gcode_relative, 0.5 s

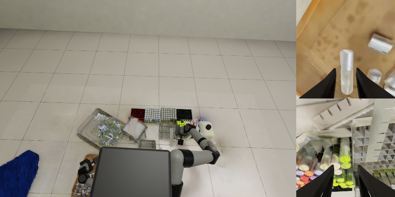R 438 -284 109, 26 -2 -97, 10 99 1, 35. L 144 449 27, 30 2 -95, -78 -57 -25, 31. Camera -159 -18 1471, 57 2 -82, 5 -100 2

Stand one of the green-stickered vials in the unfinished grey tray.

T1 G91 G1 X0.0 Y0.0 Z0.0 A0.0 B0.0 C0.0 S34.8
T2 G91 G1 X0.9 Y1.3 Z6.8 A0.4 B-0.1 C0.0 S32.2
